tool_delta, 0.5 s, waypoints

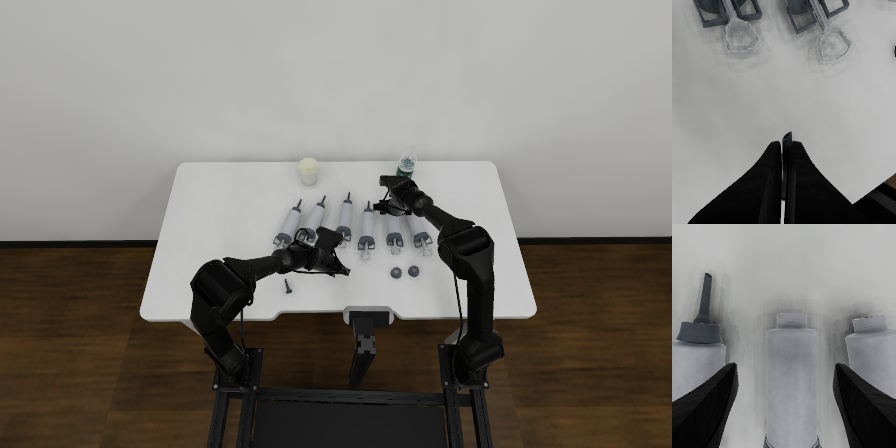R 187 1008 622, 1 96 29, 100 -1 1, 60. L 0 995 430, 35 90 25, 85 -20 -49, 5. Camera 1079, 0 87 50, 100 0 0

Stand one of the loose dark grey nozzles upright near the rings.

R504505495502502498501 L514577502488535515495
